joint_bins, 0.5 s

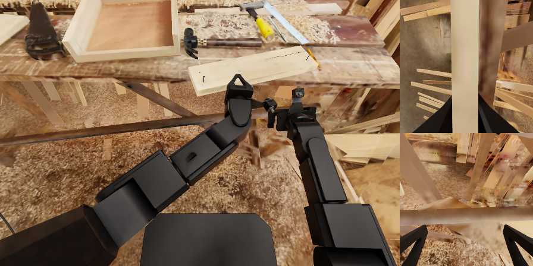R joints -5 8 0 -85 0 0 34, 598 -274 -112, 83 -10 -56, -2 -99 14, 99. L joints 23 3 -52 76 -73 -4 -46, 623 -81 17, 100 -9 -2, -2 1 -100, 24. Torso joints 100. Base. Camera 214 28 412, 49 1 -87, 0 -100 -1

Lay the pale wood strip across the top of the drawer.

128 128 128 128 128 128 128 253 137 111 127 162 149 88 124 0 128 128 128 128
